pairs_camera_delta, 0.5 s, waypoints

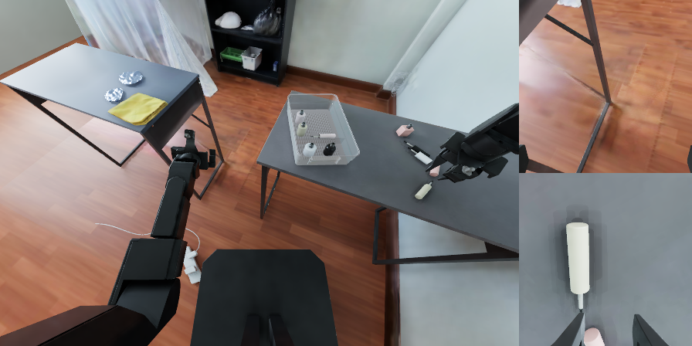R 467 -1 434, -1 50 87, -60 -70 39, 29. L -235 -85 638, -7 -48 87, 99 6 12, 99. Base. Camera 439, 1 -50 -87

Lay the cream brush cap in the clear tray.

R: position x=-2 y=+51 z=+27 rotation rx=-0.3 ry=-0.2 rz=-1.3 grip=+2
